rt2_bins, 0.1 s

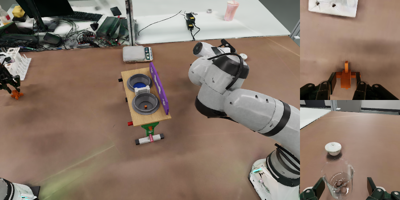R 671 -607 48, 23 -81 -54, -96 -28 1, 80. L 585 694 43, -1 0 -100, 19 -98 0, 40. Camera -202 3 857, 62 -6 -79, -10 -99 0

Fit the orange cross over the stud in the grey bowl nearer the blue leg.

0 128 127 127 127 127 128 24 128 128 127 128 128 128 140
